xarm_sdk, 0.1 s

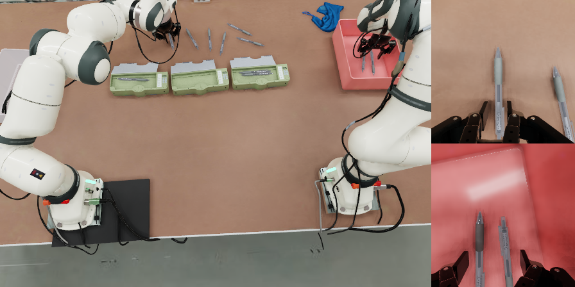R 556 -764 22, -5 -11 -99, -25 -96 12, 73. L 711 168 19, 14 -7 -99, 18 -98 9, 30. Camera -247 -3 1105, 35 -2 -94, -5 -100 0
right.set_servo_cartesian([556.4, -764.4, 21.6, 173.0, 1.2, -14.5])
right.set_gripper_position(697)
left.set_servo_cartesian([710.6, 168.0, 18.6, 174.6, -7.3, 11.1])
left.set_gripper_position(286)

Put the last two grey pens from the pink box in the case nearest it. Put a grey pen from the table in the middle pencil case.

right.set_servo_cartesian([561.3, -765.5, 13.4, 172.8, 0.1, -14.9])
right.set_gripper_position(314)
left.set_servo_cartesian([715.6, 165.1, 9.4, 174.0, -7.8, 11.2])
left.set_gripper_position(136)
